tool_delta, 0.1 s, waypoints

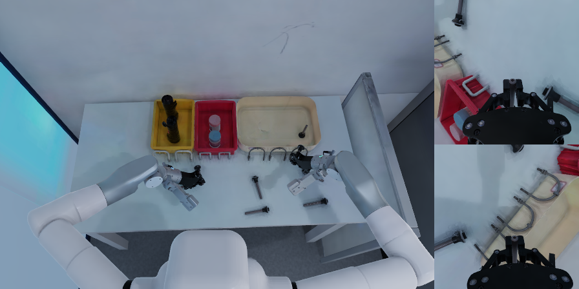R 296 1127 466, -36 84 40, -67 -53 52, 8. L -65 1175 400, 62 78 13, -67 61 -43, 8. Camera 1262, 0 90 43, 100 0 0

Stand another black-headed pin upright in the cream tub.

R487509501491500516492 L504469520511506489492
